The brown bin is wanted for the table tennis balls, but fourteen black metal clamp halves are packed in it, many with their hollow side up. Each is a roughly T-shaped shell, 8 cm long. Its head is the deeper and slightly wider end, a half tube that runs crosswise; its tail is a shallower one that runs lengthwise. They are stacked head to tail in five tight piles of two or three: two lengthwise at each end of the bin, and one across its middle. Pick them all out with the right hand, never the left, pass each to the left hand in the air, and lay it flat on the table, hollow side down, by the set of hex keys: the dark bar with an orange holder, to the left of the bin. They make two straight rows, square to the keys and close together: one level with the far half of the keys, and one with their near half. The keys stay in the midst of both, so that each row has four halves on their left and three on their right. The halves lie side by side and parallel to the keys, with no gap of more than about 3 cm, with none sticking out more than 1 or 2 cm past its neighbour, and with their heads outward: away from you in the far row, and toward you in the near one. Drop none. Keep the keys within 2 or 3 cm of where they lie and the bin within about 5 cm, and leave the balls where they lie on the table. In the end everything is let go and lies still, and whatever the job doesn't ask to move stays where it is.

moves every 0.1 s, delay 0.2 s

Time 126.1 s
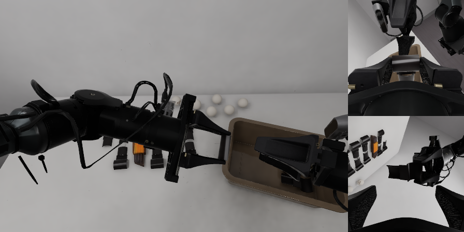C549 R535573293416527547457415470099 L518574295594534492474551418042

R522556495472502478500 L449570524517505531490
R528554496474503476500 L445566523517506531490
R534552497476505474500 L440562522516508531504
R538550498477506472500 L436559522516509531490
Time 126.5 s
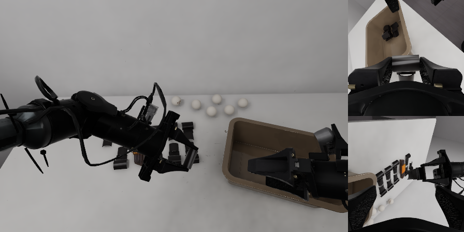C549 R539588290422553534441419492099 L506593301580560497457553427042

R544546501480507471500 L432554522516511531493
R549543504483507469500 L430550521516513531493
R554537509487507468500 L427544521515516531493
R557533513490508466500 L425541522515518531490
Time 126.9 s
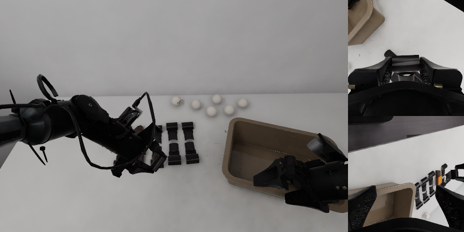C549 R549604288443580518421441514099 L487611308556583503434547442042

R559527521495508466500 L423535522514520531490
R560522528499507465500 L423531521514522531490
R553515533504505469500 L430525519512523528490
R546509534506503472500 L437520517510522526504
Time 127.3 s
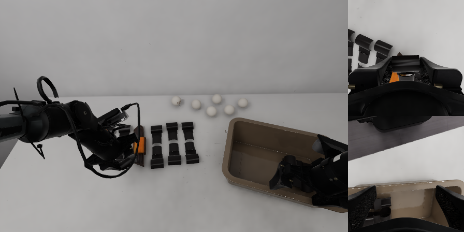C549 R569616291481598507406480527099 L460625316524597511410526465042

R531504529506502480500 L455514513507518519490
R521502523506501487500 L468510510505513513493
R511502515504500493500 L483507506503508507493
R505502509502500497500 L491505503502505504493
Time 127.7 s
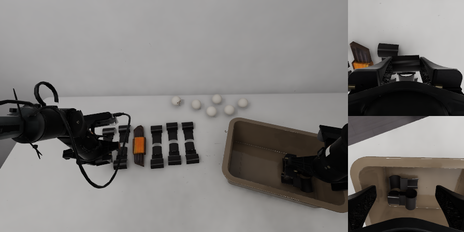C549 R583619300510599510405507530099 L442630321502598517401505487042

R502501506 L496504501501503502490
R501501505 L497504501
R501501504 L497503501
R501502503 L497503501500502502504
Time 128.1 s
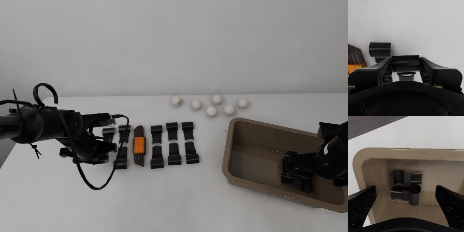C549 R584619302514598512405510530099 L440631322500598519400502491042

R501501503 L498503501
R500500503 L498502501500501501490
R500500501
hold
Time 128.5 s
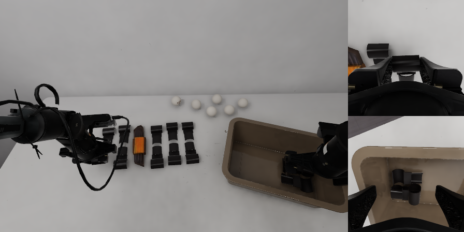C549 R584620302515598512405510530099 L439631322499598519400500493042

hold
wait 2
R501508502500500500492 L500506500500499500507
R503515503500500500492 L500512500
R505533505 L500520500
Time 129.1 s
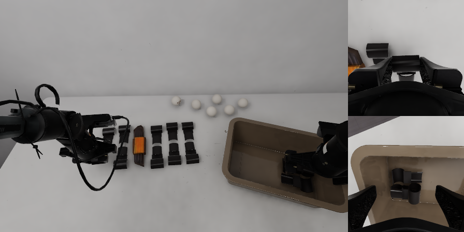C549 R585620303515598513405510530099 L439631322499598519400500493042

R508549505500501501500 L501524500
R508550504 L501523499
R507544504 L502520498
R505530503 L502516497
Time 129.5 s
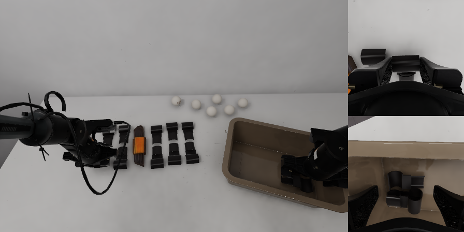C549 R586631305514598513405510530092 L439638322498598519400500493042

R503521501 L501516495
R502512499 L501511495
R502506497 L502506496
R502503496 L502506496
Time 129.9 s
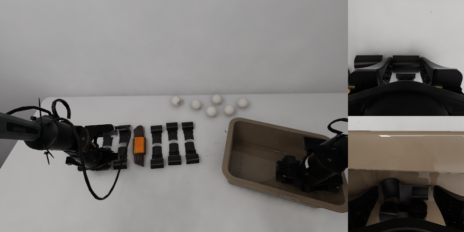C549 R587641307514598514405509530092 L438642322498598520400500492042

R502502495 L501506496
R502502495 L501506496
R502502495 L502506496
R501502496 L501506496
R501501497 L501506496
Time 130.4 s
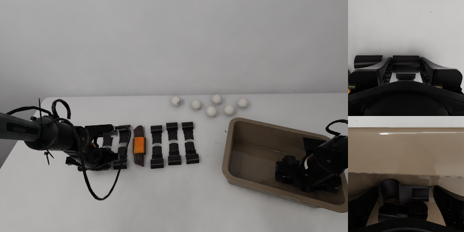C549 R587642307514598514405509530092 L438642322498598520400500492042

R501501498 L501506496
R501500498 L501506496
L501506496
L501506496
L502506496
L502506496
L501506496
R500500499500500500479 L501506496499500500514
R500500499500500500479 L502506496499500500509
R500500500500500500490 L501505496
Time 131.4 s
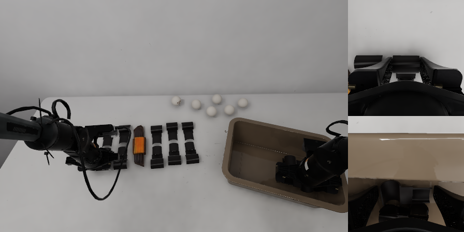C549 R587642307514598514405509531086 L438643322498598520400500492045

R499500501500499500491 L502501498
R499500501500499500491 L501500498
L501500498
L501500498
